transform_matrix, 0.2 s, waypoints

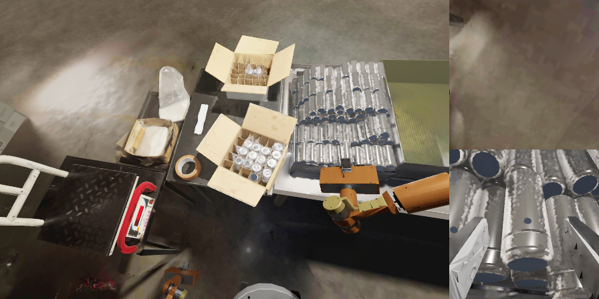R 796 -197 95, 86 -26 -45, -5 -90 44, 38. L 296 458 -410, 11 -1 -99, 1 -100 2, 84. Camera 485 131 801, 41 16 -90, 12 -99 -12
right matrix: 0.516 -0.046 0.855 0.796 0.359 -0.895 -0.264 -0.197 0.778 0.443 -0.446 0.095; gripper: 0.038
left matrix: 0.994 0.012 0.108 0.296 0.014 -1.000 -0.014 0.458 0.107 0.015 -0.994 -0.410; gripper: 0.084

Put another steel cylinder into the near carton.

right matrix: 0.520 -0.044 0.853 0.797 0.358 -0.896 -0.264 -0.201 0.776 0.443 -0.450 0.086
left matrix: 0.994 0.012 0.108 0.296 0.013 -1.000 -0.014 0.457 0.108 0.015 -0.994 -0.410
